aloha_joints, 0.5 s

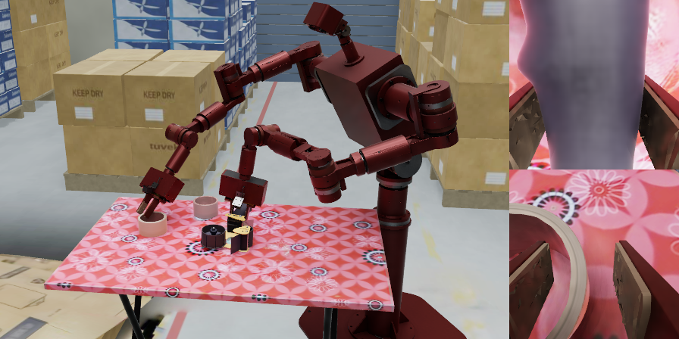R joints 10 95 -1 -24 75 29 10, 716 -110 54, 64 29 -71, 41 -91 0, 30. L joints -11 102 -2 -65 -69 77 -130, 431 -4 42, 9 -18 -98, 79 -59 18, 42. Camera 991 1675 845, -32 -88 -34, -94 34 0
[-0.188, 1.788, -0.037, -1.129, -1.206, 1.342, -2.276, 0.57, 0.182, 1.654, -0.024, -0.415, 1.306, 0.505, 0.181, 0.41]

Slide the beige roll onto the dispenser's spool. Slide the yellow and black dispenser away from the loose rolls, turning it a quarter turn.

[-0.195, 1.786, -0.028, -1.131, -1.216, 1.335, -2.281, 0.00, 0.177, 1.655, -0.023, -0.411, 1.307, 0.499, 0.177, 0.00]
